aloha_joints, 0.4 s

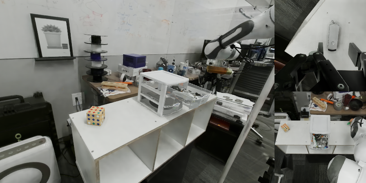R joints -28 48 -5 -75 4 125 15, 637 -391 49, 1 0 -100, 76 65 1, 47. Camera 271 538 365, 70 -59 -39, -62 -78 8
[-0.487, 0.846, -0.090, -1.314, 0.073, 2.185, 0.265, 0.53]

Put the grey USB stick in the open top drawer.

[-0.469, 0.854, -0.112, -1.292, 0.083, 2.154, 0.287, 0.52]
